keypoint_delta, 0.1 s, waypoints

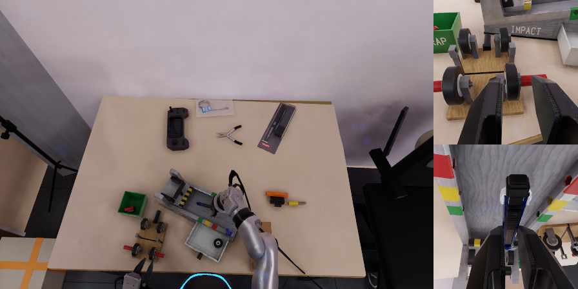R -17 984 285, -37 93 10, -30 -2 -95, 13. L -243 1025 102, 29 26 92, 95 0 -30, 25. Camera 1099, 0 88 48, 100 1 0

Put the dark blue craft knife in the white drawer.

R504442469478491496482490522 L501499500502501500493500502
